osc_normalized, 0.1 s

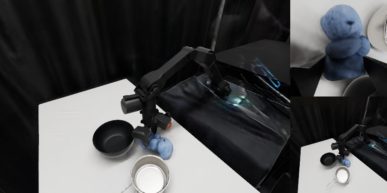R 473 23 36, 13 28 -95, 84 48 25, 72. Camera 680 342 523, -42 -71 -57, -85 52 -2

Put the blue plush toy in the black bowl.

[-0.001, 0.002, -0.001, 0.000, 0.000, 0.000, 0.28]
